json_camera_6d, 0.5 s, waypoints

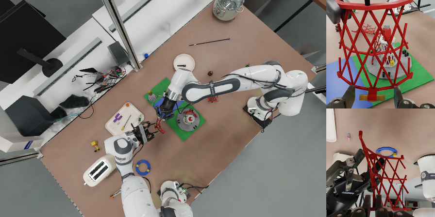R -17 80 848, -39 82 43, 91 42 1, 9. L -55 139 944, 79 -24 56, 33 94 -6, 54. Camera 1181, 0 -14 -99
{"right": {"position": [-0.017, 0.080, 0.848], "rotation": [0.171, -0.393, 0.903, 0.907, 0.422, 0.012], "gripper": 0.009}, "left": {"position": [-0.055, 0.139, 0.944], "rotation": [0.514, -0.237, -0.825, 0.333, 0.941, -0.063], "gripper": 0.054}}

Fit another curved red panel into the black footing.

{"right": {"position": [-0.017, 0.080, 0.848], "rotation": [0.171, -0.394, 0.903, 0.907, 0.422, 0.012], "gripper": 0.000}, "left": {"position": [-0.112, 0.157, 0.904], "rotation": [0.513, -0.237, -0.825, 0.333, 0.941, -0.062], "gripper": 0.054}}
